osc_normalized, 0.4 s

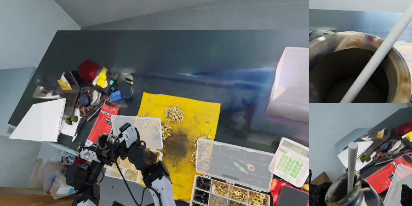R 333 293 244, 22 97 -3, 81 -20 -55, 86. L 301 361 175, 96 1 -26, 1 -100 1, 71. Camera 322 -140 875, 25 43 -87, 30 -89 -35

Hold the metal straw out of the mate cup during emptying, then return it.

[-0.043, -0.217, 0.118, 0.006, -0.006, 0.005, -1.00, 0.121, 0.061, 0.113, -0.007, 0.006, -0.054, 0.36]
